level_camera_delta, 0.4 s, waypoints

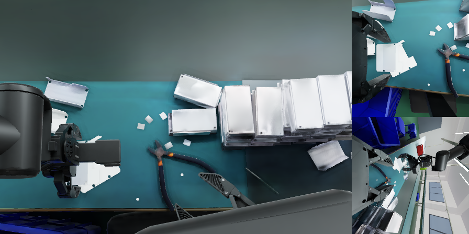R 29 718 23, -76 25 60, 62 0 78, 69. L -224 839 81, 0 100 0, 4 0 -100, 107. Camera 836, 0 97 22, 100 0 0

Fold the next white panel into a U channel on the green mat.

R500500500500500500501 L501510501500499500501
